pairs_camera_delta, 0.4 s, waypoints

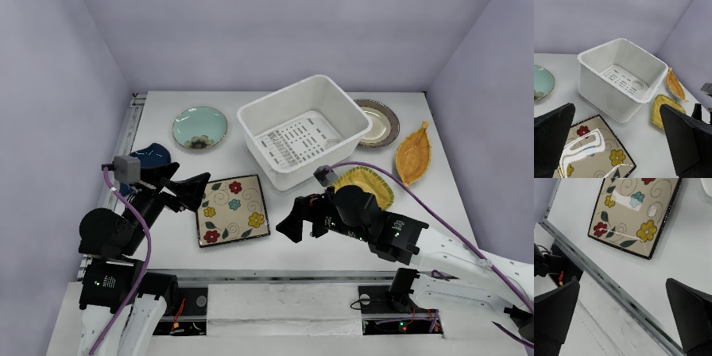R 66 102 734, -73 -18 66, 69 -16 71, 94. L -168 -16 628, 45 -83 34, 82 23 -53, 94. Camera 863, 0 -50 -87

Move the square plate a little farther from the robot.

R: position x=+35 y=-2 z=+13 rotation rx=+10.4 ry=+9.4 rz=-10.8 grip=-51 | L: position x=-7 y=-31 z=+23 rotation rx=+3.0 ry=-19.0 rz=-6.4 grip=-52
